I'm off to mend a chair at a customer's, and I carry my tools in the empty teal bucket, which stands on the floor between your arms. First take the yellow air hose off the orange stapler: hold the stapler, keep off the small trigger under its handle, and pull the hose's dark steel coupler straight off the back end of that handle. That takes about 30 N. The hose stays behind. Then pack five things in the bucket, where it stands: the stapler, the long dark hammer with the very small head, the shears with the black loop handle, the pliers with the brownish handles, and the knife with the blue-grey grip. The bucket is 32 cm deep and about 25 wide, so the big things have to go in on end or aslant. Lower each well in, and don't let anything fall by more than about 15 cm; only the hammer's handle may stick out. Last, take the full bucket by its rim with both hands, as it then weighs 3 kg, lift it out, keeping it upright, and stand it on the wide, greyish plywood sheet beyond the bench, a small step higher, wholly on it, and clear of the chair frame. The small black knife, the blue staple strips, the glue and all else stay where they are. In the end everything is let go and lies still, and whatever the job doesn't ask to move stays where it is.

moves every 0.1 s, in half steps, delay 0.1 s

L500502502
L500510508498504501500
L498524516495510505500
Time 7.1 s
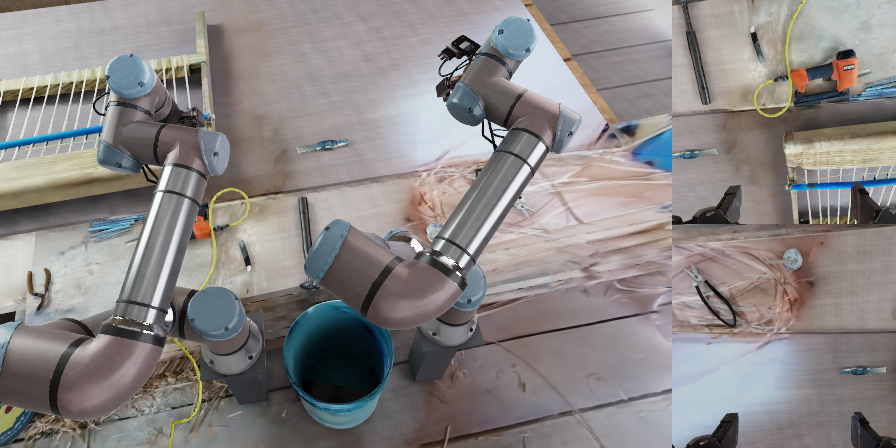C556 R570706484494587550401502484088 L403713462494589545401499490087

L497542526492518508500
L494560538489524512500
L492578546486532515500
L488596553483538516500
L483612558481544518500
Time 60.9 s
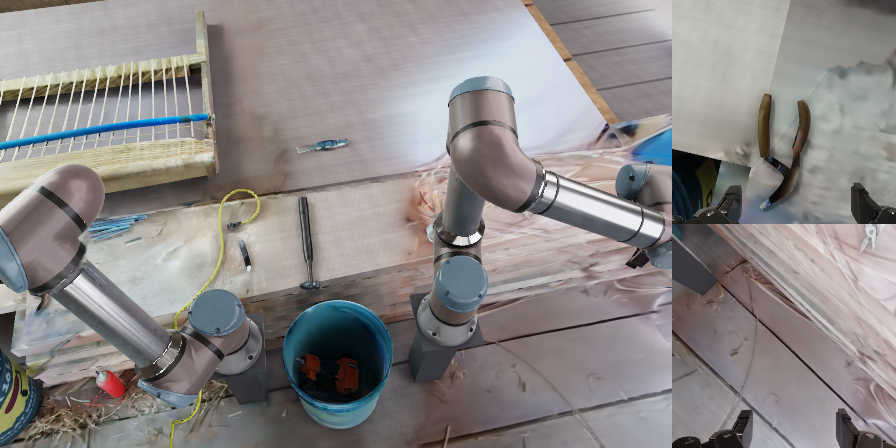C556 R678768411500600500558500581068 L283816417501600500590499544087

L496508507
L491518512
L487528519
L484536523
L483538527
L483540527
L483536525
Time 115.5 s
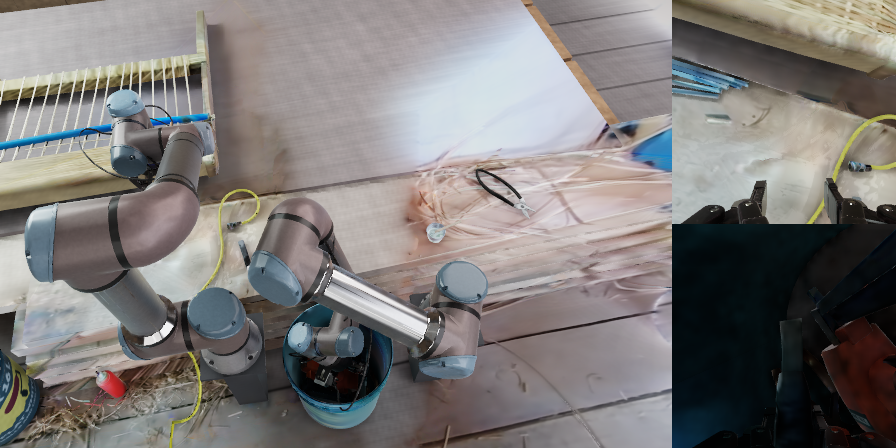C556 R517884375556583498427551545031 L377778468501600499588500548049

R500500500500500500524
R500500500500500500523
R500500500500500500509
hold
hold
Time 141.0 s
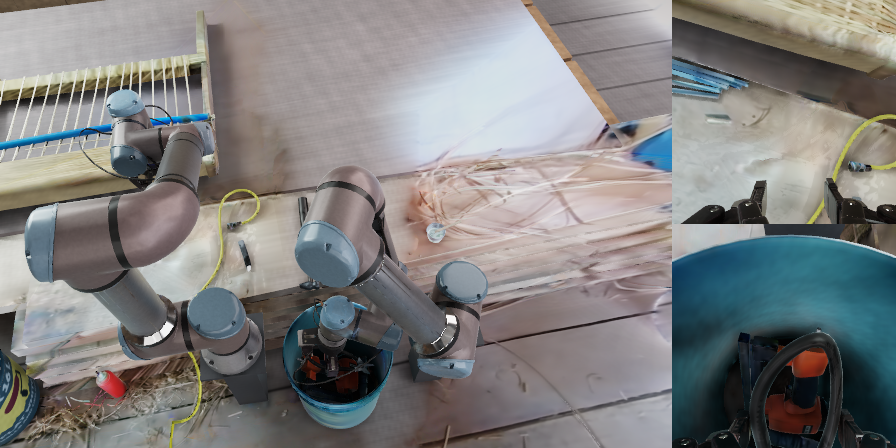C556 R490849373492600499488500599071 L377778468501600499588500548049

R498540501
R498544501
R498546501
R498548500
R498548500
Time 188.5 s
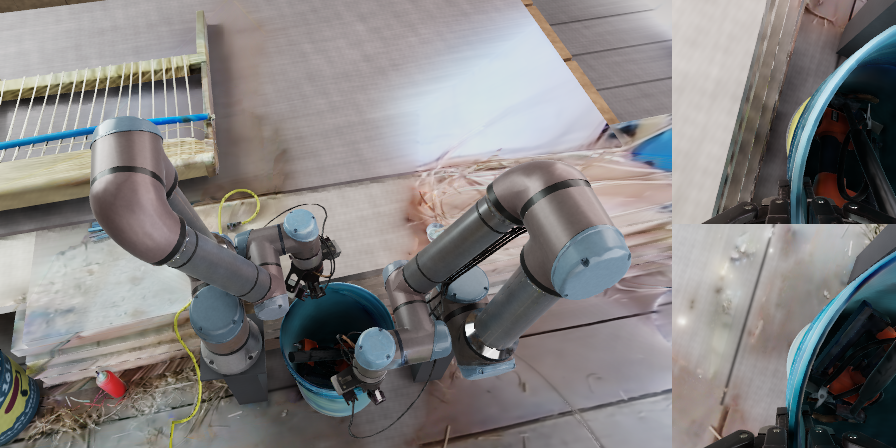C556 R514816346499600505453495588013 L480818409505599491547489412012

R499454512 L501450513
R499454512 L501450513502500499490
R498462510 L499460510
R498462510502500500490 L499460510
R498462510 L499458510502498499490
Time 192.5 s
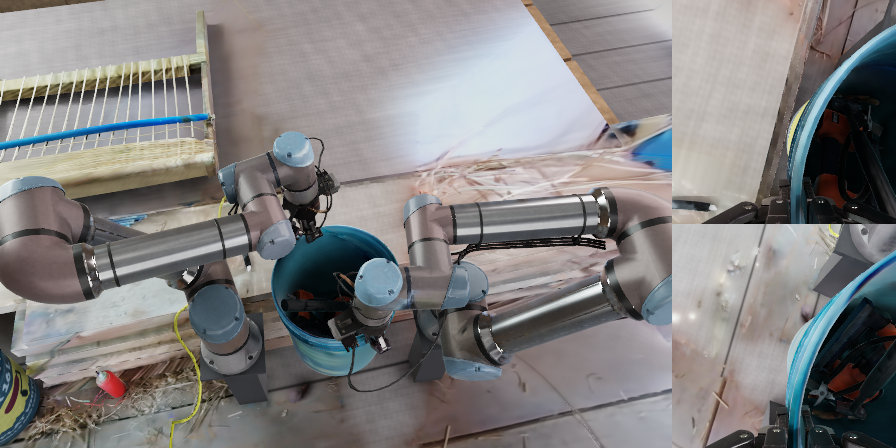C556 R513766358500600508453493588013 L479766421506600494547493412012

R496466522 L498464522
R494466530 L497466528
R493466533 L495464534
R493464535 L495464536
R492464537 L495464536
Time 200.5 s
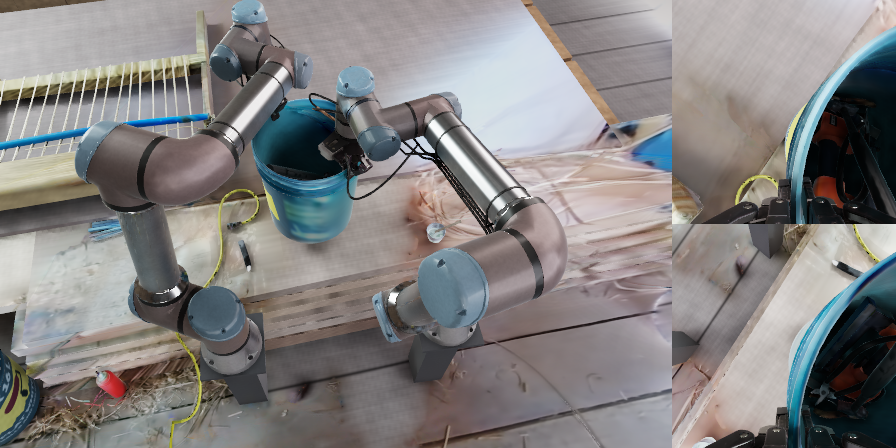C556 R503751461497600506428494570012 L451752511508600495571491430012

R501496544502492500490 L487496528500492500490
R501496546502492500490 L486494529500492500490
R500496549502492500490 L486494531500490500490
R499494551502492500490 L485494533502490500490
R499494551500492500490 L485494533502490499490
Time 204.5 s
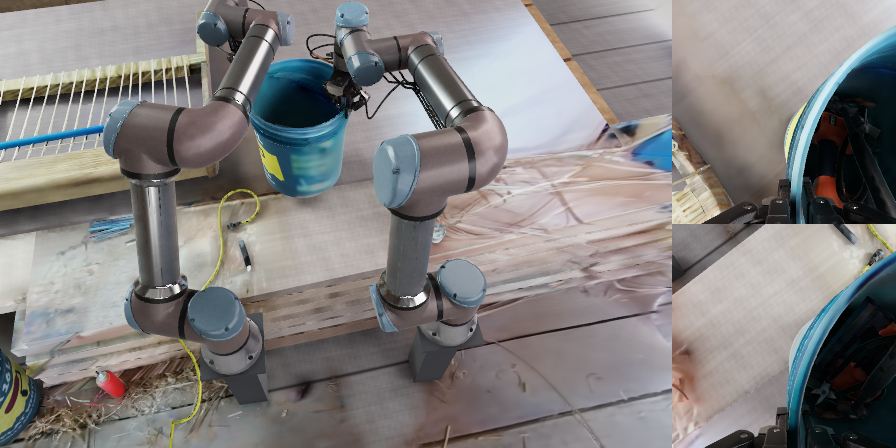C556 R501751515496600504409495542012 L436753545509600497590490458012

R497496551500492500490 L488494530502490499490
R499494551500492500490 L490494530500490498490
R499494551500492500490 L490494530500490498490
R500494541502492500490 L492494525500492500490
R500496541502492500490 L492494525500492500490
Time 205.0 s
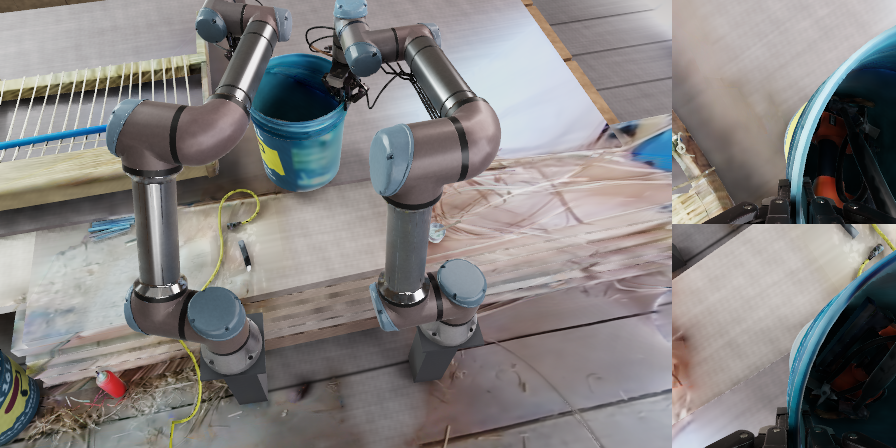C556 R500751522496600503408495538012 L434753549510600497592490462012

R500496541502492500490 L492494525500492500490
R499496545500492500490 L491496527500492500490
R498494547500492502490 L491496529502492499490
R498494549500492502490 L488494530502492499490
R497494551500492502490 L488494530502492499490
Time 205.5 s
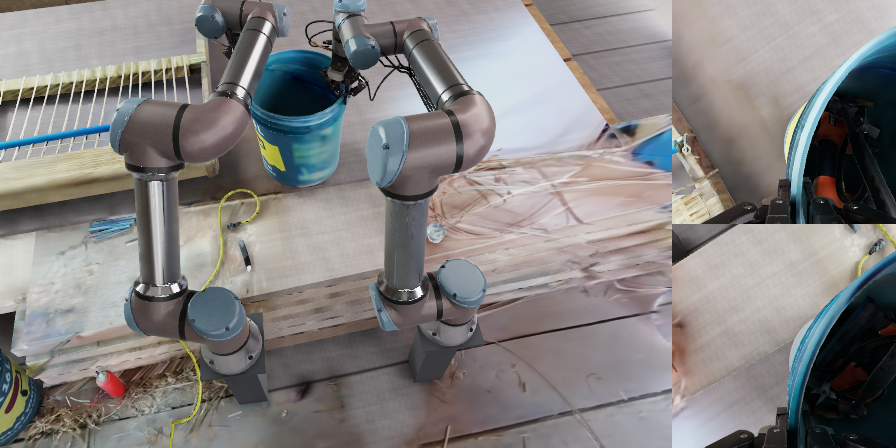C556 R500752529496600503406495534012 L432753554510600498594490466012

R497494551500492500490 L488494530500492498490
R497496551500492500490 L488494530500490500490
R500496539502494500490 L492494523500492500490
R500496539502494500490 L492494523500492500490
R500496539502494500490 L492496523502492500490
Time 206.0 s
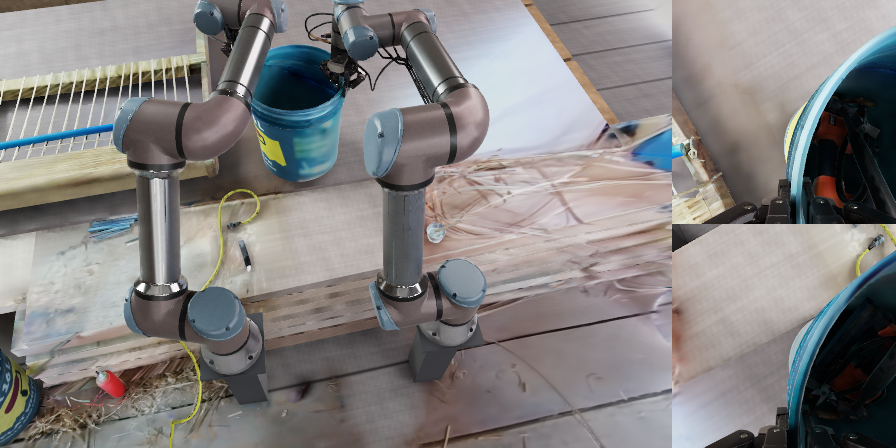C556 R499752536495600503405495530012 L431753558510599498595490470012

R498496539500492500490 L492496523502492499490
R498496541500492500490 L492496523502494499490
R498496539500494500490 L492496523500494498490
R499496535500494500490 L493496521
R500496533 L495496519500494498490
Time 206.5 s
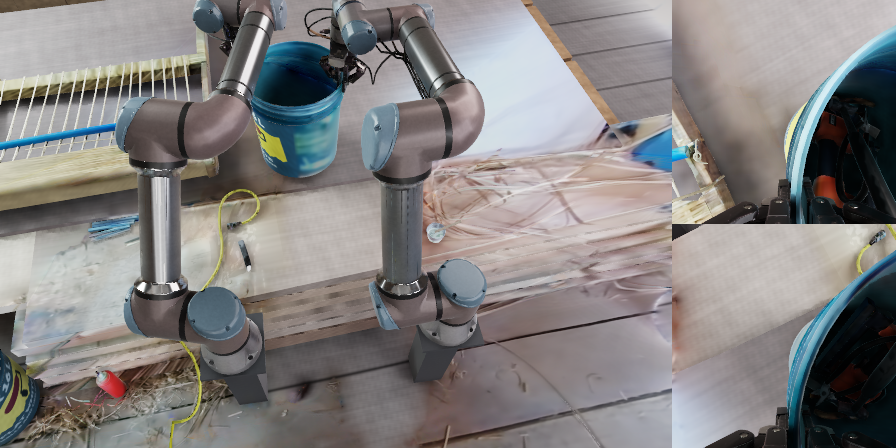C556 R498752541495600502404495527012 L430754560510599498596490473012

R501496529500496500490 L496494517
R501496527502496500490 L496494515
R501496521 L497494514502496500490
R501500519 L497498512
R500502515 L498500510
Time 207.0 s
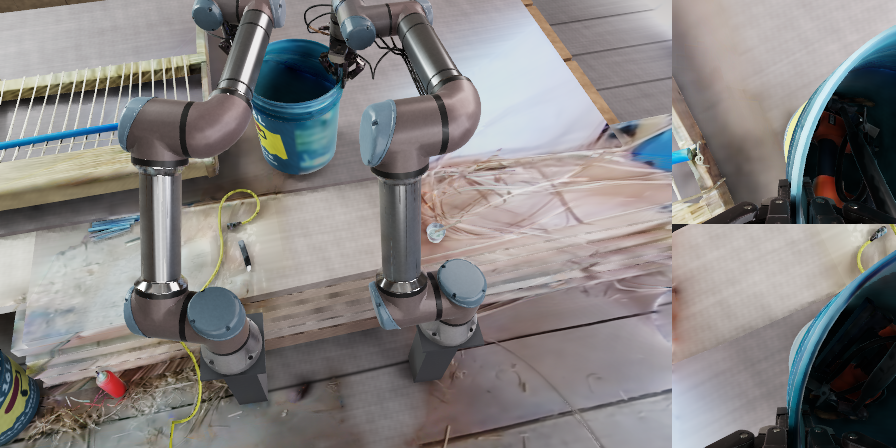C556 R498752545495600502403495525012 L429754563510599498596490475012

R501504513 L498502510
R501504511 L498504510
R501504511 L499504510
R501504511 L500504508
R502504509 L500504508
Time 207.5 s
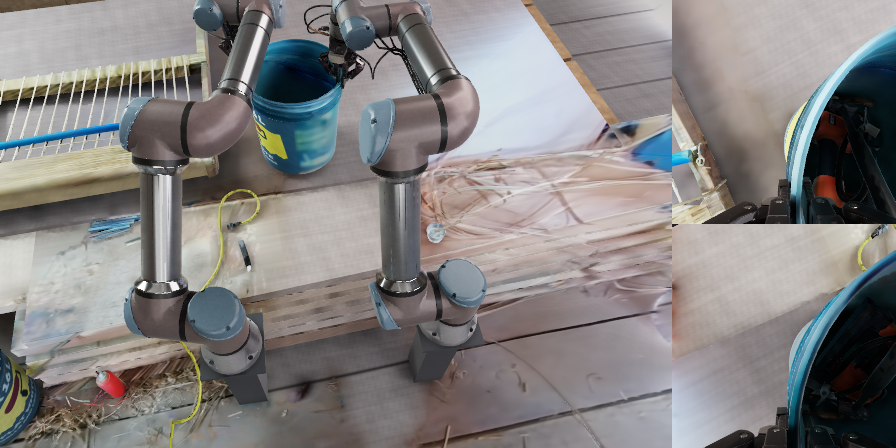C556 R498754547495600502403495524012 L428755564510600498597490476012

R502502509 L498502508
R502502509 L499502506
R500502506 L499500506
R500500506 L499500506
R500500506 L499500506
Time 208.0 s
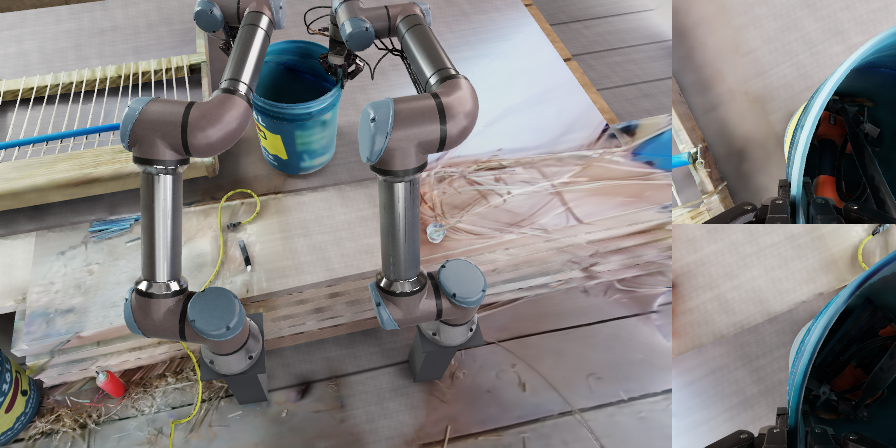C556 R498755548495600502403495524012 L428757565510600498597490476012

R500500506 L499500506
R502502507 L499500506
R502502507 L500500506
R502502507 L500502506
R502504507 L500502506
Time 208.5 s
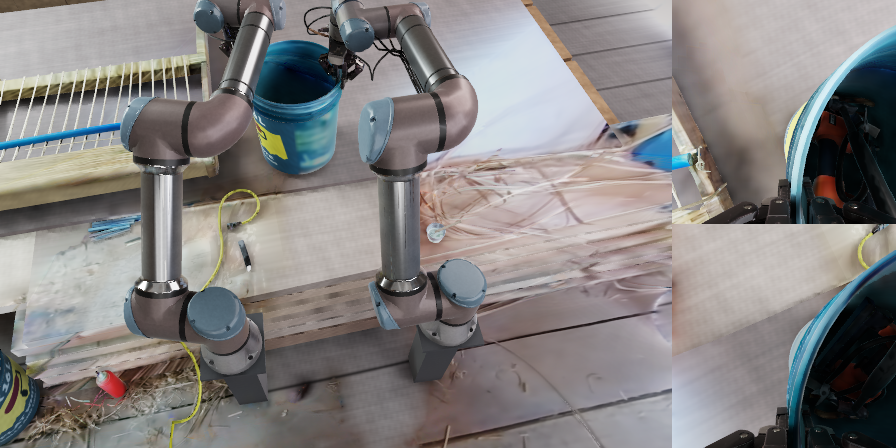C556 R498756548495600503403495524012 L428757565510600499597490476012

R502504507 L500502506
R503504505 L501502504
R503502505
R503502503
R503502503
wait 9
R502502500498498500538 L500500500500500498537
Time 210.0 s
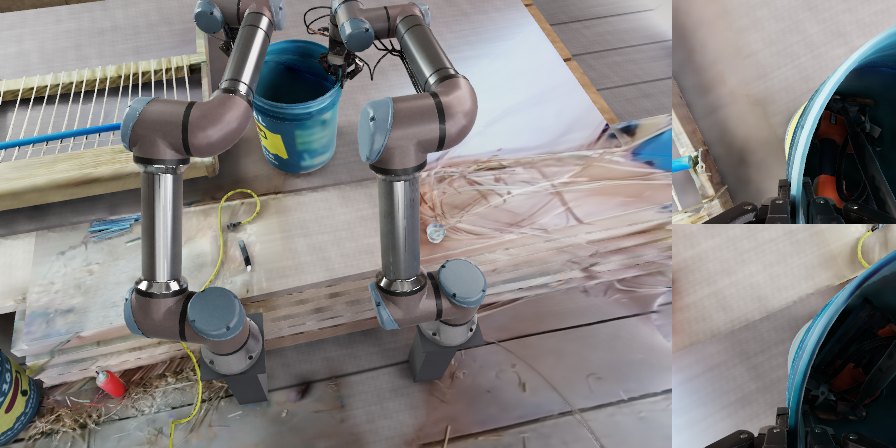C556 R497756549495600503403495524012 L428758566510600499597490476012

R502502500498498500538 L500500500500500498537
R502502499498498500538 L500500500500500500537
R502502499500500500538 L500498500500500500537
R504500499500500500533 L499500498498500500529
R504498499500500500518 L499500498498500500514
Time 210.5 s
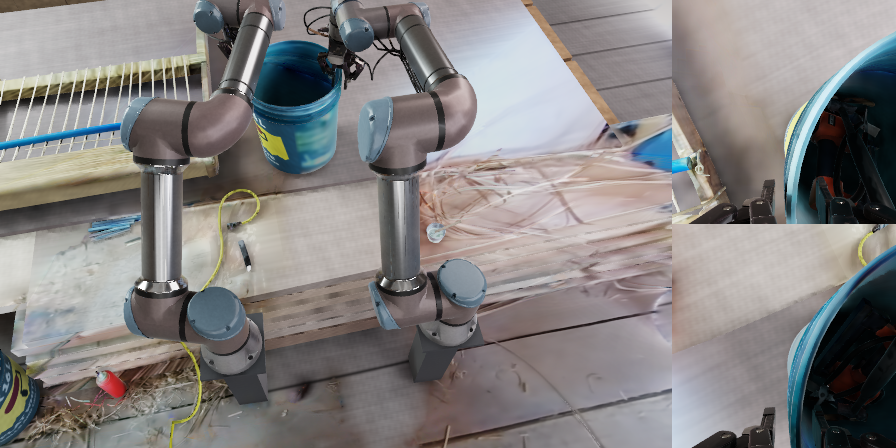C556 R497756549495600503403495523048 L428758566510599499596490476049

hold
R502496500
hold
hold
hold
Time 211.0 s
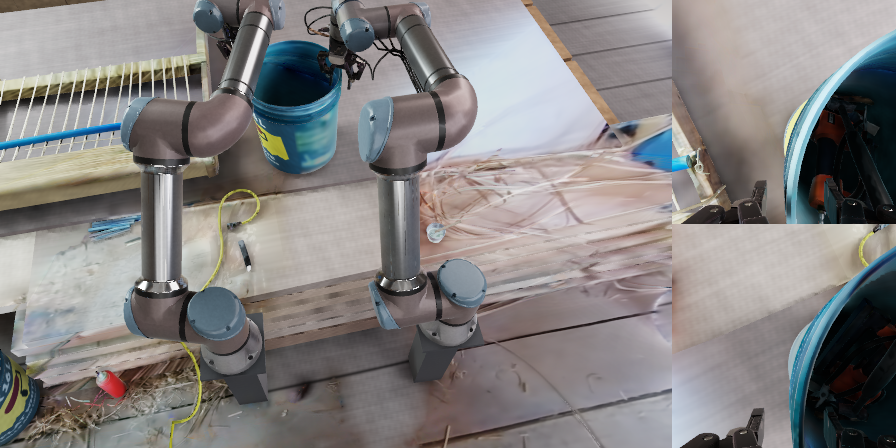C556 R498756549495600503403495523050 L428758566511599499596489476049

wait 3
R500488500 L500488502
R500478500 L498476501
R502466499 L496464501
R502458499 L496456501
R502454499 L496454499
R502452499 L496452499
R502452499 L494452499
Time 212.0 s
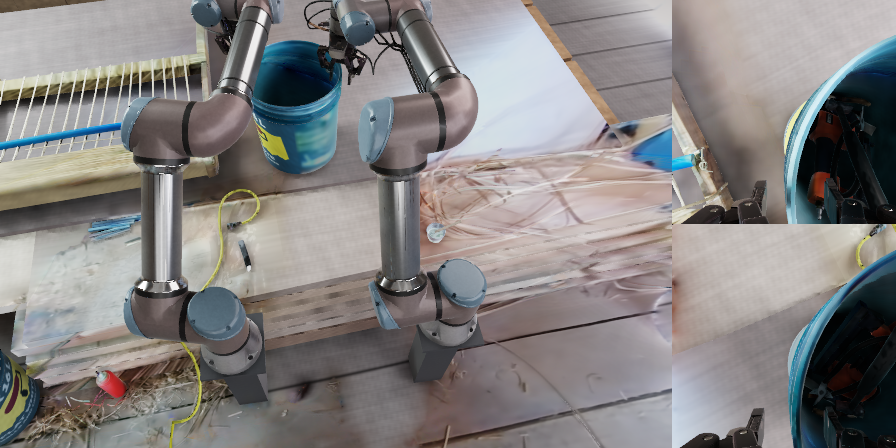C556 R498750549495600503403495524050 L428752566511599499596489476049

R502452499 L494450500
R502452499 L494450500
R504450499 L494450500
R504450499 L494450500
R504450499 L494450499
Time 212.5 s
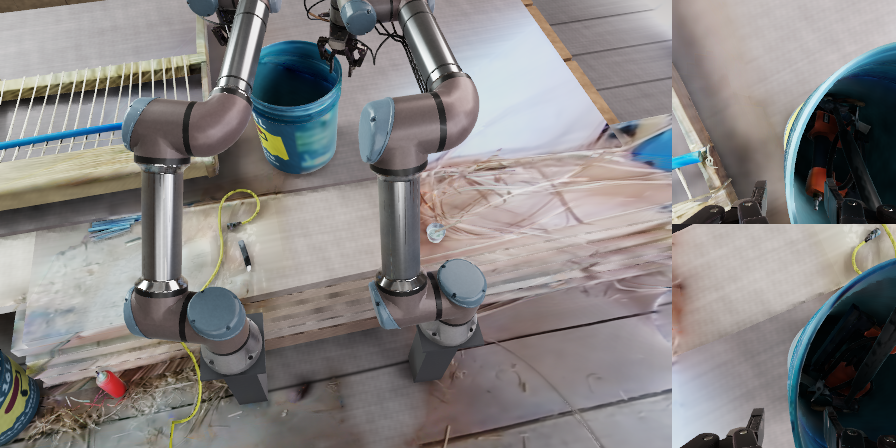C556 R498743549495600503403495524050 L427744566511599499596489476049

R502462499 L496462499
R502474499 L498474500
R500486498 L498486500
R500494498 L500494500
hold
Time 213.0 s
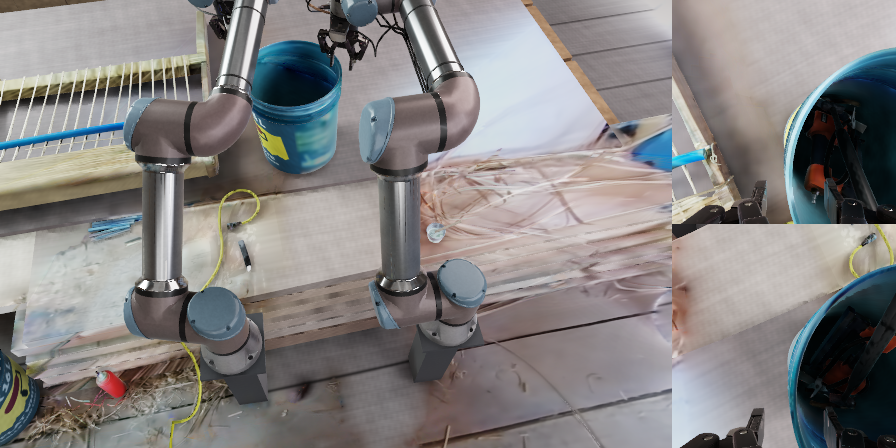C556 R499738549495600503403495524050 L426740566511599499596489476049

hold
hold
hold
hold
hold
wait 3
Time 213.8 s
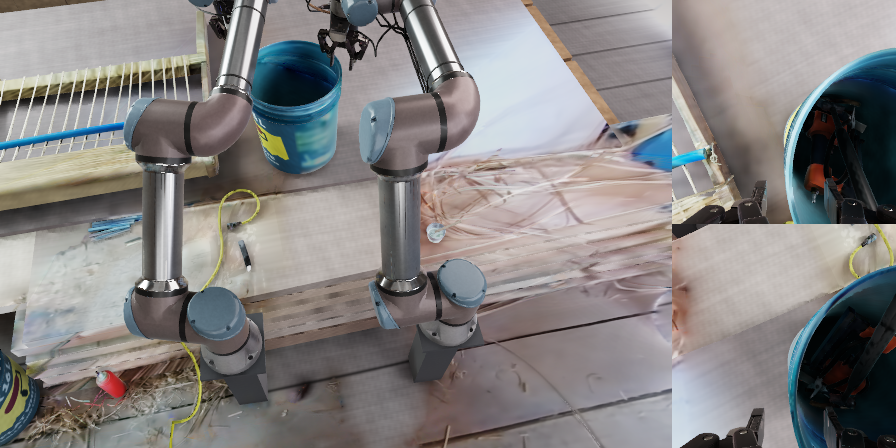C556 R499738549495600503403495523050 L426740566511599499596489476049

hold
hold
hold
hold
hold
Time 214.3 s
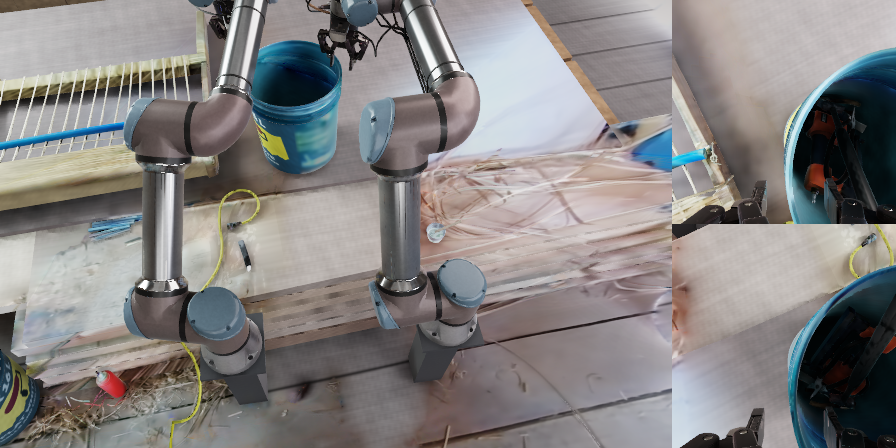C556 R499738549495600503403495523050 L426740566511599499596489476049

hold
hold
hold
hold
hold
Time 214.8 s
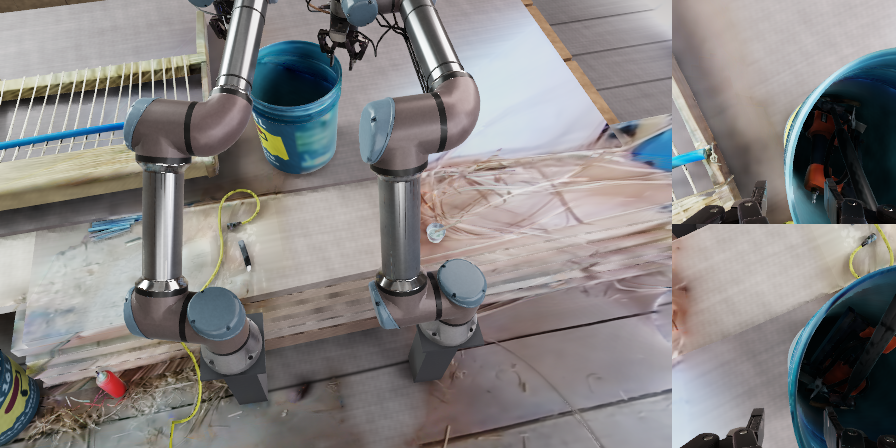C556 R499738549495600503403495523050 L426740566511599499596489476049

done
